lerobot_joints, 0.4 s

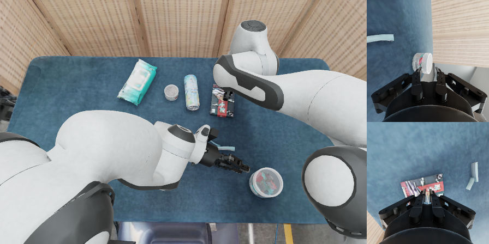R joints -23 47 35 -90 -26 121 80, 664 -176 66, -12 4 -99, -96 26 13, 11. L joints -18 31 -16 -126 -95 120 21, 367 -219 93, -24 -92 -31, -7 -30 95, 38. Camera 217 -28 848, 38 2 -93, 7 -100 1
{"right_j1.pos": -22.6, "right_j2.pos": 47.3, "right_j3.pos": 34.6, "right_j4.pos": -89.9, "right_j5.pos": -25.8, "right_j6.pos": 121.2, "right_j7.pos": 80.1, "right_grip.pos": 13, "left_j1.pos": -18.1, "left_j2.pos": 31.4, "left_j3.pos": -15.7, "left_j4.pos": -126.0, "left_j5.pos": -95.2, "left_j6.pos": 120.4, "left_j7.pos": 21.0, "left_grip.pos": 44}

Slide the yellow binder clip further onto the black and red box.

{"right_j1.pos": -17.4, "right_j2.pos": 49.2, "right_j3.pos": 31.4, "right_j4.pos": -84.6, "right_j5.pos": -28.9, "right_j6.pos": 116.3, "right_j7.pos": 84.1, "right_grip.pos": 0, "left_j1.pos": -19.3, "left_j2.pos": 25.3, "left_j3.pos": -14.9, "left_j4.pos": -129.2, "left_j5.pos": -91.8, "left_j6.pos": 125.1, "left_j7.pos": 16.5, "left_grip.pos": 44}
